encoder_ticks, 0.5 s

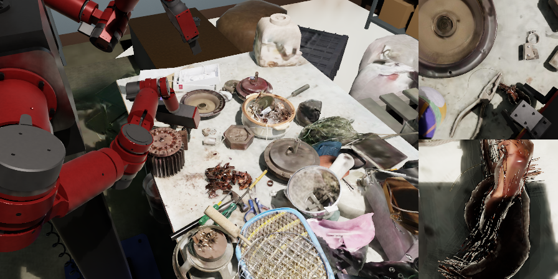R joints 151 -127 3 29 53 -57 -159, 413 80 45, 26 31 -92, 77 -64 0, 47. L joints -148 -117 137 -80 -14 123 -59, 483 136 338, 34 0 -94, 0 -100 0, 78. Camera 131 -800 849, 30 67 -68, 91 -41 0
3770,604,2083,2376,2648,1395,234,47,367,719,3606,1134,1888,3452,1374,78

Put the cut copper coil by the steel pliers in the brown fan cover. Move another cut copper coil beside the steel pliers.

3822,649,2136,2502,2630,1298,293,46,360,730,3618,1132,1867,3447,1361,78
